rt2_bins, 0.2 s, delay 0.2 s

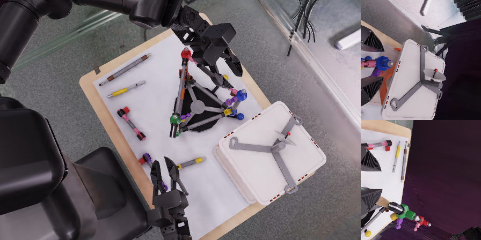R 276 -83 213, 30 92 -25, 92 -21 32, 27. L 572 5 295, 31 -71 -64, -92 -38 -2, 40. Camera 270 -193 1102, 13 21 -97, 85 -53 0

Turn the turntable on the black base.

0 128 128 128 128 128 128 178 128 128 128 128 128 128 144
